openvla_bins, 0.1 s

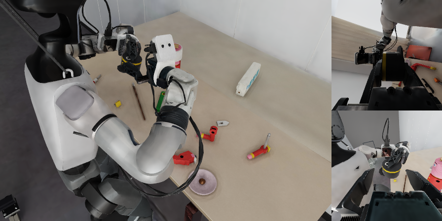R -72 -124 651, -68 -40 62, 74 -31 60, 75. L -94 -127 680, 17 70 -69, -27 71 65, 34. Camera 624, 0 -73 -69

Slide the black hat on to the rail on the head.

128 128 128 128 127 128 240 128 128 128 128 127 128 65
